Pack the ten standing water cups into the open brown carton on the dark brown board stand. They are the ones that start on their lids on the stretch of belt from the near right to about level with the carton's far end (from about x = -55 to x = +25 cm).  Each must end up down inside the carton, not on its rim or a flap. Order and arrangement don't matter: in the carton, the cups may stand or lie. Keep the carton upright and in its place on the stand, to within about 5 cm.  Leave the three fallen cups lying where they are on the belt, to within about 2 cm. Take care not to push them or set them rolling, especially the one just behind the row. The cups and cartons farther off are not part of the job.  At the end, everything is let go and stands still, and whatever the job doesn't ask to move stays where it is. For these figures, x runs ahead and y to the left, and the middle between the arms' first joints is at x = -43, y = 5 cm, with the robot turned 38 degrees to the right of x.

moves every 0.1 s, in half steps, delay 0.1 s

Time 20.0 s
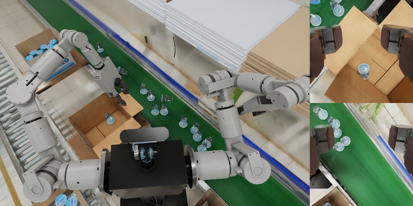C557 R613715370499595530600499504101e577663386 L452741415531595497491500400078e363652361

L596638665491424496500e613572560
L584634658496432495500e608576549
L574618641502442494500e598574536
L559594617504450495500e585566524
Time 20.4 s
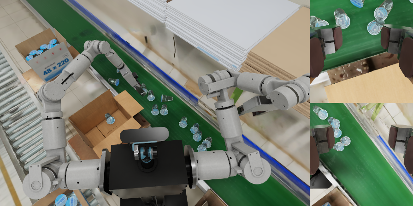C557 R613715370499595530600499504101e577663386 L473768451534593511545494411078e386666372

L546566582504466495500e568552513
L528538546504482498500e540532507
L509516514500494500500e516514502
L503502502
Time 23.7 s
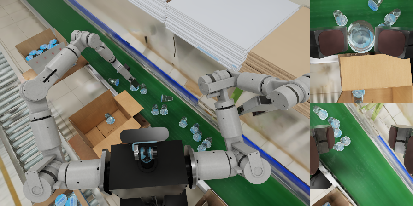C557 R613715370499595530600499504101e577663386 L460744447529593521559500419008e375649362

hold
hold
L496506479498508503495e496500499
L479514422496528509495e472500494
L457520358494554515495e439498484
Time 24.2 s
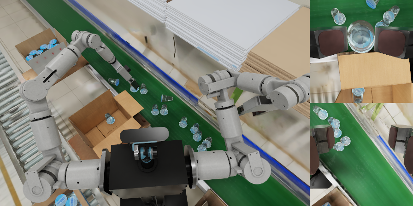C557 R613715370499595530600499504101e577663386 L459745443528594519554500416008e373649361

L431516315494572521495e418500476
L408510310499582524495e408504469
L388500336506584525495e404510465
L386494372512576521495e410512463
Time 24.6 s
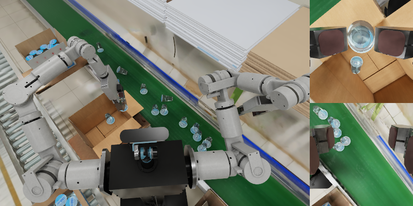C557 R613715370499595530600499504101e577663386 L442749405517599503501503400008e357650357

L402492414511560518495e430512467
L440496453509536512495e460510480
L479498484503512502495e483504492
L495498496
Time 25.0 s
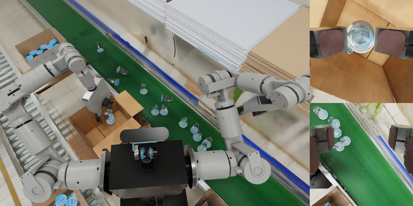C557 R613715370499595530600499504101e577663386 L425748389507600505463507407009e344652351

hold
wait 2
L482530511e488514503
L433606532502502504495e452554504
L385686533500508507495e419596501
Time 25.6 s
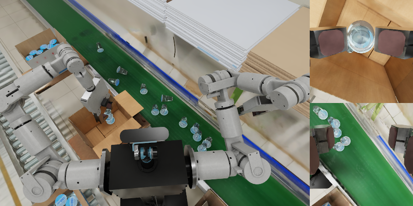C557 R613715370499595530600499504101e577663386 L421753392507600507462509408009e340655350

L369728501495512506495e404620488
L386714465492514504495e414614475
L431640455493510502495e442576477
L474554475e477530488
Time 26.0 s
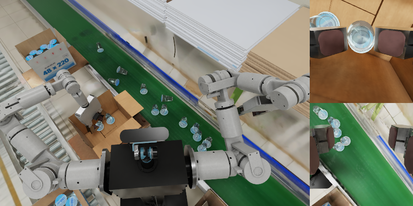C557 R613715370499595530600499504101e577663386 L397795391503600504453504412008e325675348

L496510492
hold
hold
hold
L500500500500500500540
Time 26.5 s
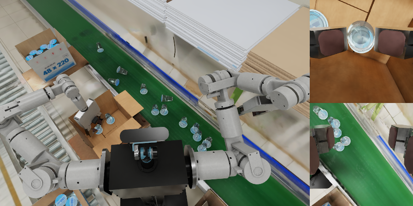C557 R613715370499595530600499504101e577663386 L395799389503600503453504412008e322679347

L500498500500500500540
L500498500500500500540
L500500500500500500532
L502500501500500500522e496514499
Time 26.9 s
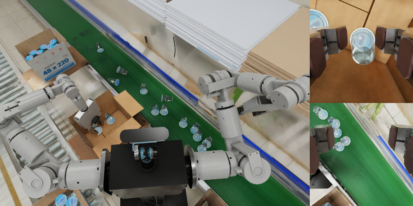C557 R613715370499595530600499504101e577663386 L395799389503600503453504412065e322679347

L500498500500500500505e496514499
hold
hold
hold
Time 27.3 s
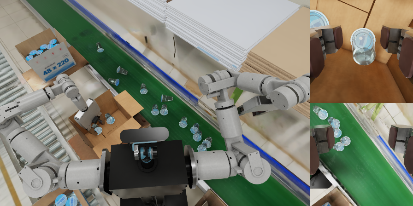C557 R613715370499595530600499504101e577663386 L395798389503600503452504412078e322680347

hold
hold
L521478508501498496500e506492505
L581416526503490490500e533462520
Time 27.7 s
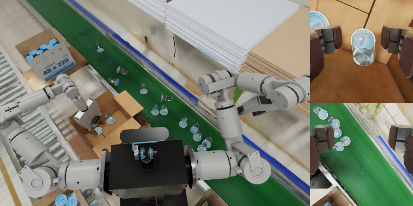C557 R613715370499595530600499504101e577663386 L396798389503600503453504412078e323678348

L652344531506484482500e568424533
L697300511505486476500e587400531
L705294474501490476500e594398521
L676324450498494479500e586412509
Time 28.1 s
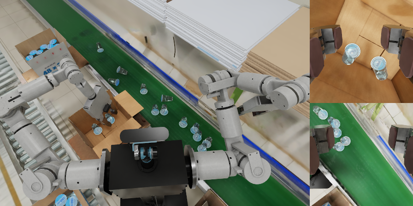C557 R613715370499595530600499504101e577663386 L435758391520598506466513407077e337663353

L613388453500498487500e557442501
L542458481e526476499
L507492498
hold
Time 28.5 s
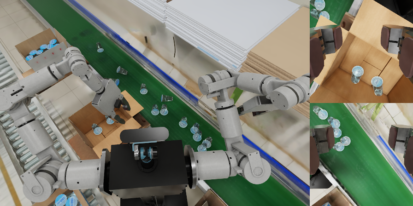C557 R613715370499595530600499504101e577663386 L450744385526596506467514407078e346654354

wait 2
L514502518498494496500e506508509
L550512570494476485500e515526526
L581528639490456473500e525550546
L588550699490440467500e533574560
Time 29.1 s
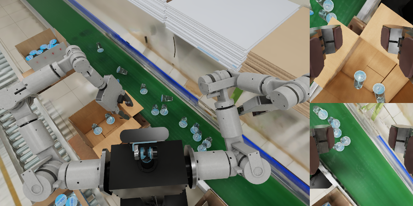C557 R613715370499595530600499504101e577663386 L457745396533594507481514403078e348658358

L573578743488428466500e541592566
L541606758488424469500e546604562
L502628754490424473500e546608552
L472630717493434480500e540600540
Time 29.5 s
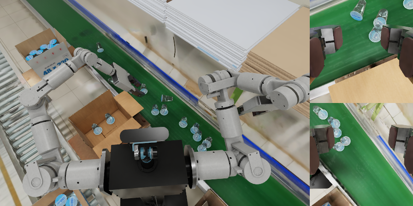C557 R613715370499595530600499504101e577663386 L470762450547585524538505407078e356676370

L459612662497450488500e532582527
L471570591499470494500e520550513
L487530530498490499500e508520506
L500506503
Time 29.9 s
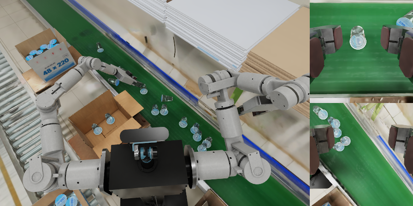C557 R613715370499595530600499504101e577663386 L463782479544582537565499424078e362691375

hold
hold
hold
L507532510e514516505
L524604535500496500500e550554517
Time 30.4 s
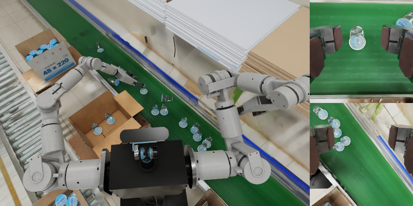C557 R613715370499595530600499504101e577663386 L464783480544582537565499424078e364693375

L533654550500494503500e577580521
L526630532e568570513
L513560510e530532503
L503514500
